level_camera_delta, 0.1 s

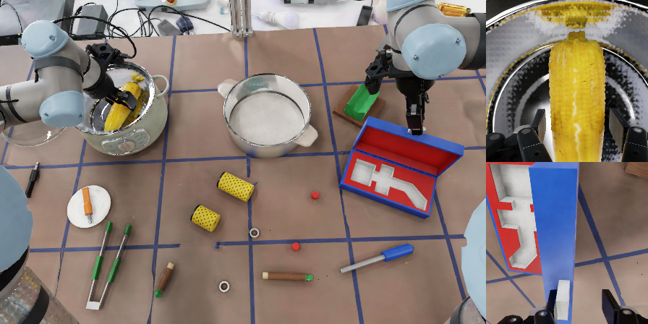R 382 652 385, 37 87 -33, 37 19 91, 45. L -376 726 515, 7 98 19, 94 -1 -34, 62. Camera 800, -4 91 41, 100 5 0

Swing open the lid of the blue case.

R501479500500500500499 L500465500500500500499
